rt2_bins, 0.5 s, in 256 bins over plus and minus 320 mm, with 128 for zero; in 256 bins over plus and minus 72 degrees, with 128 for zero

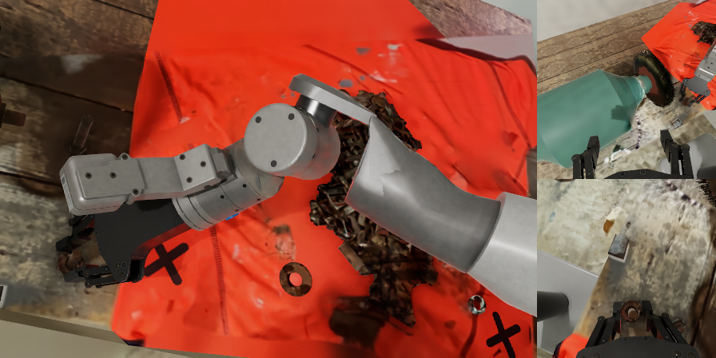R 336 176 21, -27 55 -79, 90 44 0, 25. L 256 433 298, 75 -32 -58, -38 -92 2, 72. Camera 76 237 727, 48 -30 -83, 9 -92 38

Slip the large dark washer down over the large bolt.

0 129 128 129 128 128 128 125 128 128 128 128 128 128 0
